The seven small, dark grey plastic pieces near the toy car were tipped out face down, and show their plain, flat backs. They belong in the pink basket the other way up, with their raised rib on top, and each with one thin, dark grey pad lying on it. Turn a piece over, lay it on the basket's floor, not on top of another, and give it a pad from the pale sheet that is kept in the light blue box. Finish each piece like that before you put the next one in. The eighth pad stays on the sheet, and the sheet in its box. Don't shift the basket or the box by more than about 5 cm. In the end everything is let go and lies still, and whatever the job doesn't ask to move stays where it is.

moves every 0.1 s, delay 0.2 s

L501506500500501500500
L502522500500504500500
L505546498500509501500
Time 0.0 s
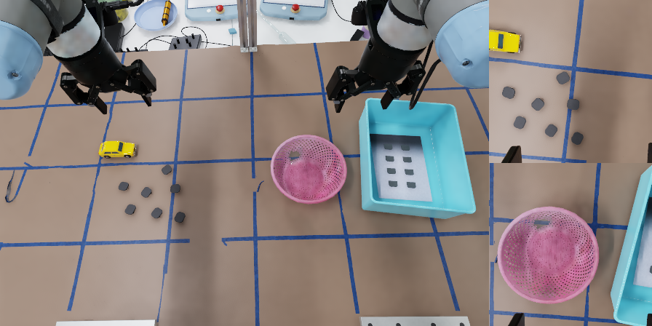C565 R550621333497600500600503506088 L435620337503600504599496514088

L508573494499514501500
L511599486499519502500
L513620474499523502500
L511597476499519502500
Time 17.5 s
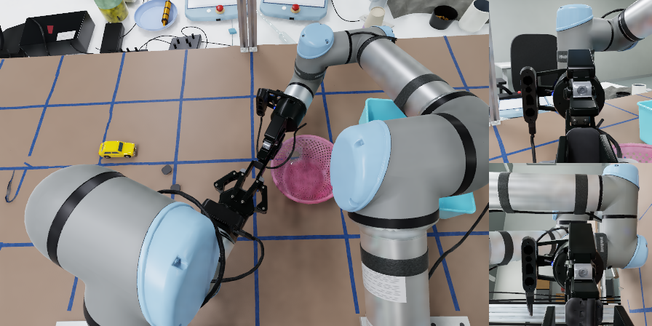C565 R501653320451500413500600500047 L501653320548500588588500452025

hold
R499500500500500500462
R499500500500500500471
R499500500500500500471
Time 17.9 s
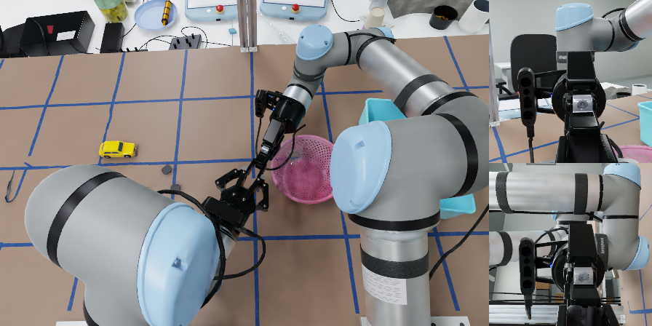C565 R500654320451500413500600500030 L501653321548500588588500452025

R500500500500500500471
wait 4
L500501500500500500517
L500501500500500500517
L500501500500500500517
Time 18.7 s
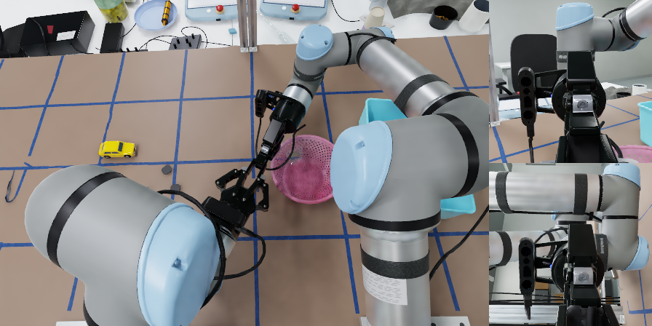C565 R500654320451500413500600500030 L501653321548500588588500452025

L500501500500500500517
L500501500500500500513
hold
hold
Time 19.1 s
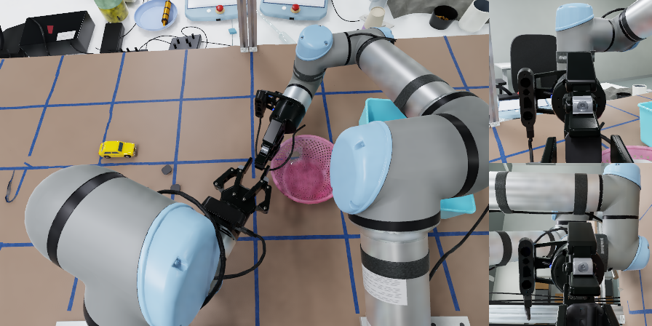C565 R500654319451500413500600500030 L501653321548500588588500452042

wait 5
R503501505 L497500495
R506502510 L494500490
R510504513501500499490 L489502488
R513507514501501498490 L485504487499501501500
R515509514503503495490 L482507490498502502500
R516512513504505492490 L480509492498502504500
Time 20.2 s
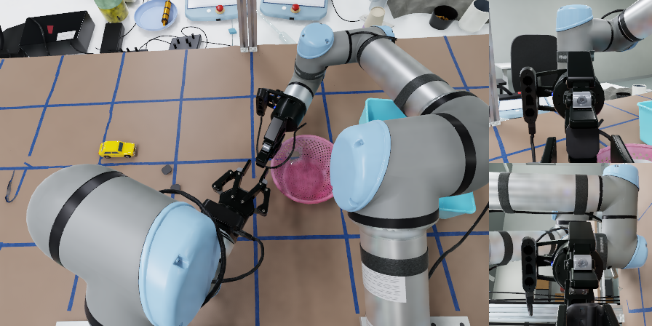C565 R501654321451500413500600500030 L500654320548500588588500452042

R516514512507508488490 L479510495496504506500
R516514510509510484490 L479511497495504508500
R516515510510512481490 L479512499494506510500
R516515509511513479490 L479512500493507512500
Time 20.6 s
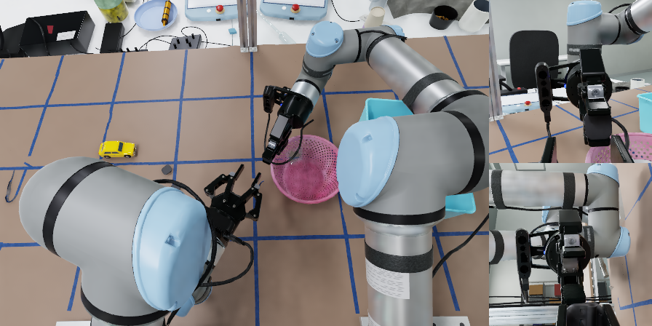C565 R505657324448506414506600503030 L495655318550503587587502450042

R516516509512514478490 L479512501492508513500
R516516509512514477490 L479512502491509514500
R516516509513515477490 L479512502490509515500
R517516509513515477490 L479513502490509516500
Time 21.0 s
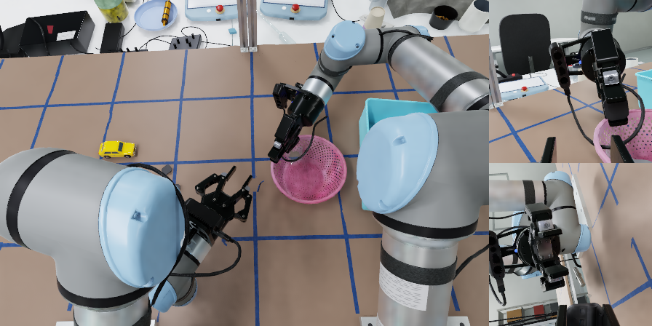C565 R509661327443522421524597510030 L490659318554512583583507445042

R517516509513515477490 L479513502490510516500
R517516509513515477490 L479513502490510516500
R517516509513515477490 L479513501490510516500
R517515509513515477490 L479513501490510516500
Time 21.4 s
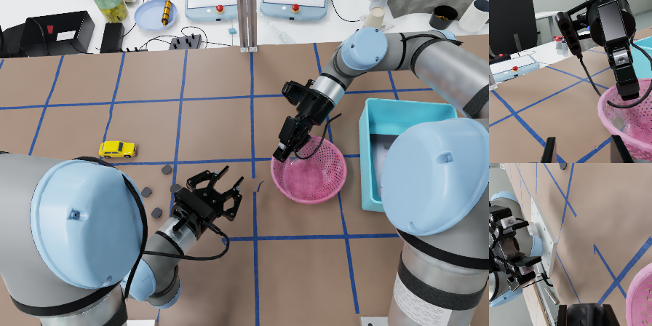C565 R513665329440542432544589516030 L485662319557527578578513438042

R518515509513515477490 L479513501490510516500
R518515509513515477490 L479512501490510516500
R518516509513515477490 L479512501490510516500
R518516509513515477490 L479512501490509516500
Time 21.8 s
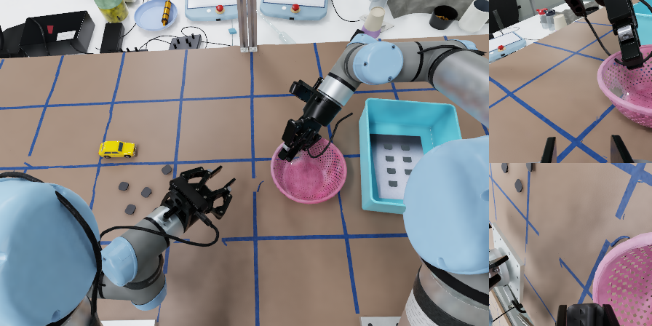C565 R517669331442560444562576518030 L480665319559541570570518431042

R518516509513515477490 L479513501490509516500
R518515509513515477490 L479513502490509516500
R517515509513514477490 L479512502491510516500
R518515509513514477490 L478512503490510516500
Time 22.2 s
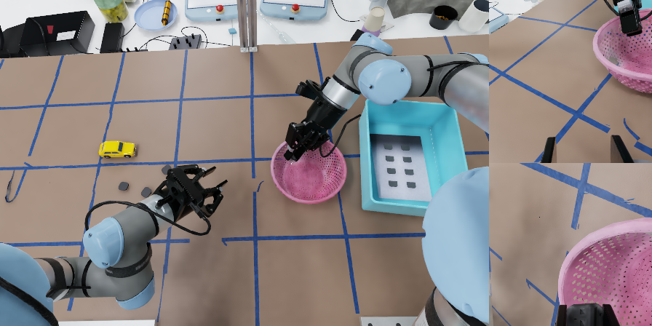C565 R522673333450576458578561517030 L475668320557554561562520424042

R518515509513514477490 L478512502490510516500
R518515509513515477490 L478512502490510516500
R517515508513515477490 L478512502490510516500
R517515508513515477490 L478512502490510516500
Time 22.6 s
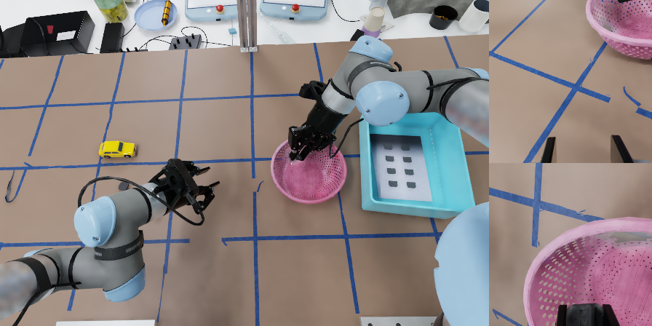C565 R526678335462588472590543512030 L470671321554566552553522418042

R516516508513515477490 L478512502490510516500
R515516507513514478490 L479511502491509516500
R512512506510511483490 L483508502493507512500
R510512505509510485490 L484508502493507511500
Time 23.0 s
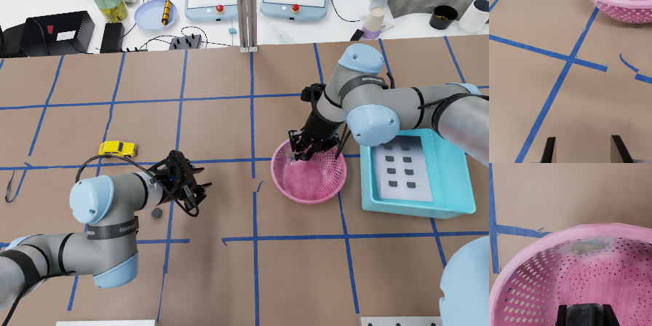C565 R531682337477596485597523504030 L465675321548577542543521412042

R508512504508508487490 L485507501494507511500
R507511503507507488490 L487507501494506510500
R506512502506506490490 L487507501494506510500
R505513501504505492490 L488506501494506510500
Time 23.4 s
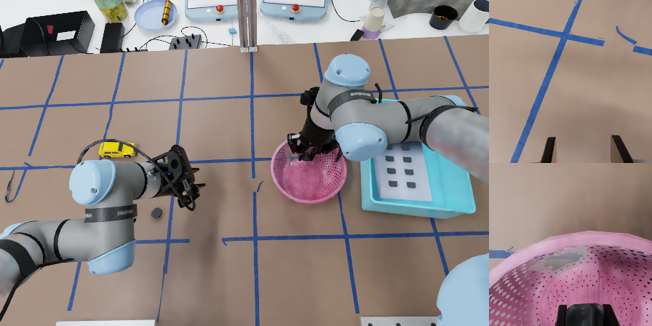C565 R533685339490599494599510497030 L461677322542584534535520408042

R504513501504504494490 L488506501495505509500
R503512501503503495490 L489506501495505508500
R502511501502502497490 L490506501496505507500
R501510500501502498490 L491506501496504507500
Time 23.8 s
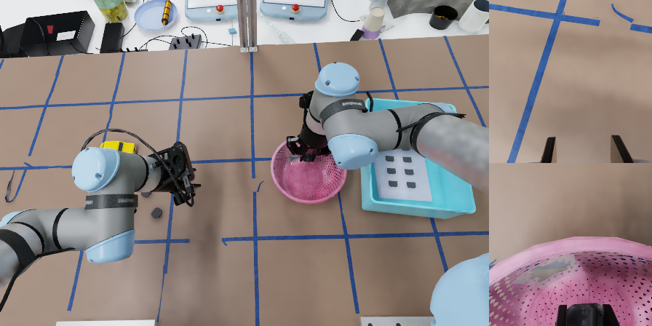C565 R535688340497600498600503493030 L458679322536589528529518406042

R500510500 L492505501496504506500
R500509499 L493505501496504506500
R500508499 L493504501497503505500
R500507499 L494504500497503505500
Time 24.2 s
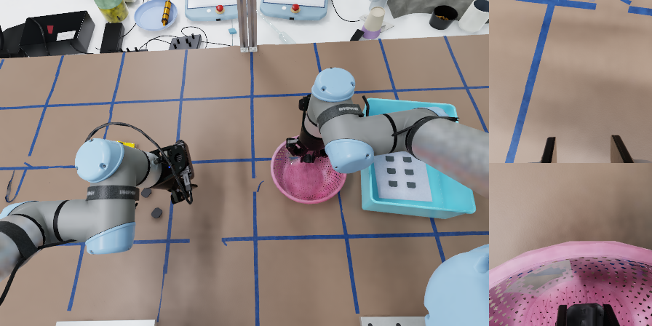C565 R535690340499600500600501491030 L456680322532592524525516405042

R500506499 L495503500498502504500
R500506499 L496503500498502504500
R500505499 L496503500498502503500
R500505499 L496503500498502503500
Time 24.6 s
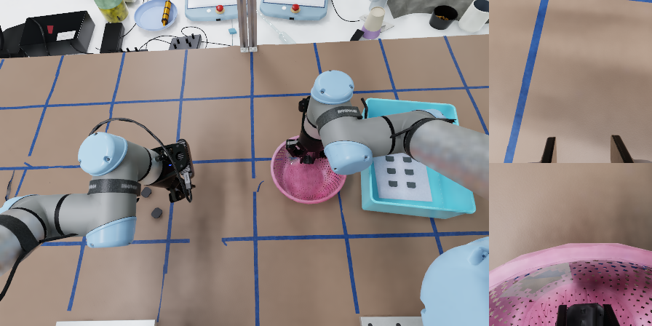C565 R536692340500600500600500491030 L454681323529593521522515404042

R500505499 L496503500498502503500
R500505499 L496503500498502503500
R500504499 L497502500498502503500
R500504499 L497502500498502503500
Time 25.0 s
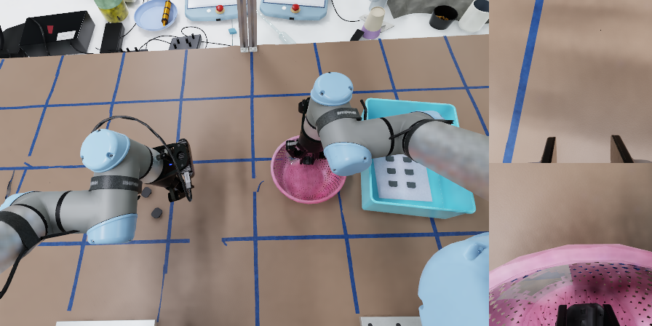C565 R536693340500600500600500491030 L453682323527594519520514403042

R500504499 L497502500498502503500
R500504499 L497502500498502503500
R500505500 L497503500498502503500
R500505500 L496503500498502503500
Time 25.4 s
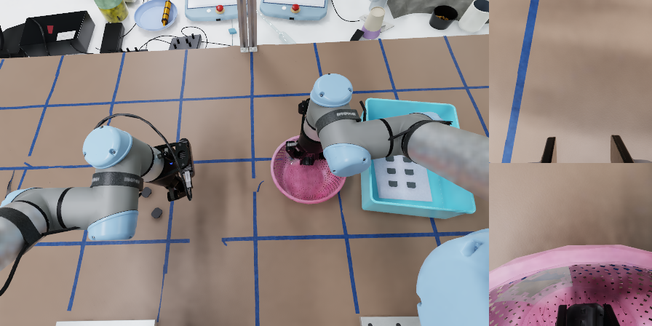C565 R536694340500600500600500491030 L453682323524595517518513403042

R500504500 L497502500499501502500
R500503499 L498502500
R500502499
hold
